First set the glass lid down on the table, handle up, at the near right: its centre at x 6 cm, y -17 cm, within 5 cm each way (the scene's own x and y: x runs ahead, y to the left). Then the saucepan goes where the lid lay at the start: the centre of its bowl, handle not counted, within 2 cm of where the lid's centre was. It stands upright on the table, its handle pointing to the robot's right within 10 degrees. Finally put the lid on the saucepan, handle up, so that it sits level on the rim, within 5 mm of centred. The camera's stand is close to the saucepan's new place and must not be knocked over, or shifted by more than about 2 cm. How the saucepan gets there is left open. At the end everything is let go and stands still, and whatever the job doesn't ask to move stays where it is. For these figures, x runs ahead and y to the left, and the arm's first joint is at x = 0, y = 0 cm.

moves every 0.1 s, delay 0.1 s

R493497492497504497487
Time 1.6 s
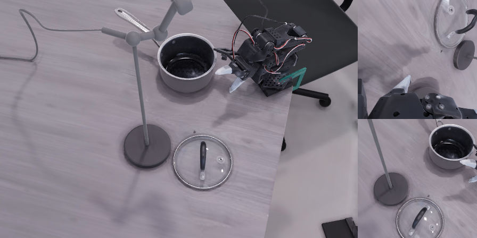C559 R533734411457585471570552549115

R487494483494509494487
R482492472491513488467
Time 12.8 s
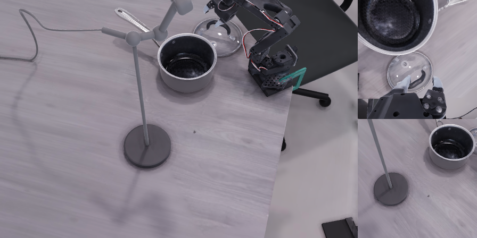C559 R524722460478596517569528434038

R493500493503462491500
R493501493502463492500
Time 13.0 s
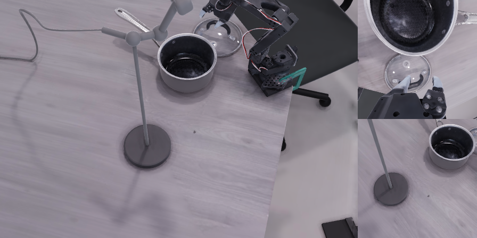C559 R523722459481597514587523456038

R494501492502462491500
R494501492501462492500
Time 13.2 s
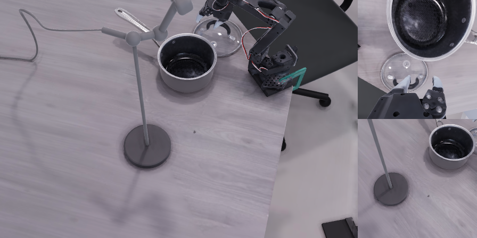C559 R522723457484598511597518483038

R494501492501462493500
R494501492501462493500
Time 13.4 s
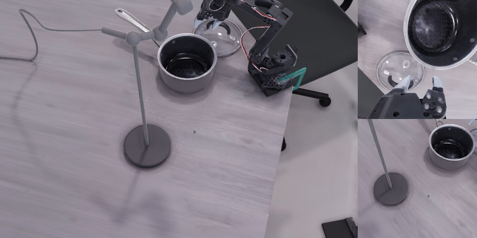C559 R521723455487599508599512511038

R494501491500461493500
R494501491500462494500
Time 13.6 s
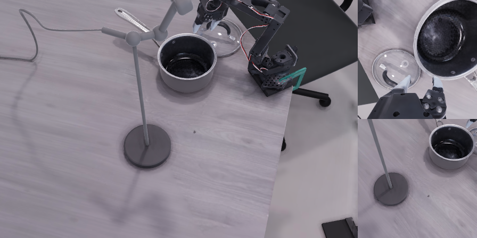C559 R520723454491599505592507539038

R495501492499464494500
R495501493499466495500
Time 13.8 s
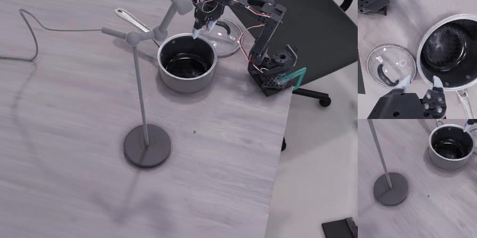C559 R519724452494600503578503563038

R496500495499474496500
R497500496499482498500
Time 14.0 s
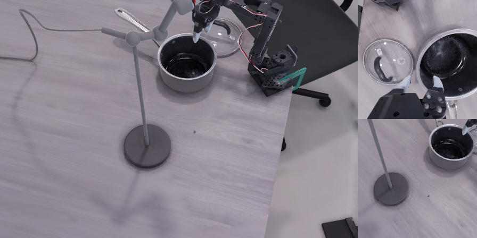C559 R518724450497600501562501579038

R498499498500491499500
hold
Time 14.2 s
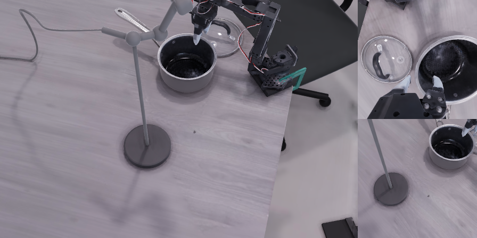C559 R518724450499600501554500584038

hold
hold
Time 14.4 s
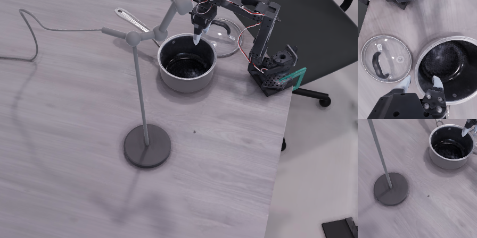C559 R518724450499600501553500585038

hold
hold
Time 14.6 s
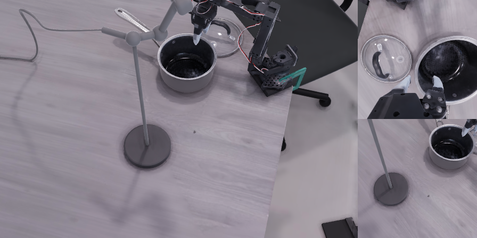C559 R518724450499600501553500585038

hold
hold
